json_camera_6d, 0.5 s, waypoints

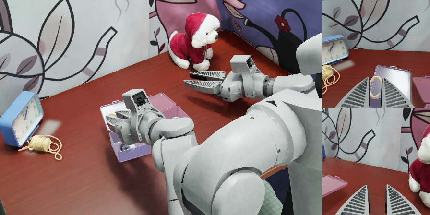R 93 -86 1496, -86 -12 50, 46 -60 65, 34. L -126 27 1305, -50 -12 86, 81 -40 42, 23. Base. Camera 1004, 0 -74 -68
{"right": {"position": [0.093, -0.086, 1.496], "rotation": [-0.220, -0.793, -0.568, 0.463, -0.598, 0.654], "gripper": 0.034}, "left": {"position": [-0.126, 0.027, 1.305], "rotation": [-0.289, -0.910, -0.297, 0.815, -0.397, 0.423], "gripper": 0.023}, "base": [0.000, 0.000, 0.000]}

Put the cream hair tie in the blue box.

{"right": {"position": [0.093, -0.086, 1.496], "rotation": [-0.222, -0.793, -0.568, 0.463, -0.598, 0.654], "gripper": 0.035}, "left": {"position": [-0.097, 0.061, 1.302], "rotation": [-0.343, -0.910, -0.235, 0.794, -0.414, 0.445], "gripper": 0.000}, "base": [0.000, 0.000, 0.000]}
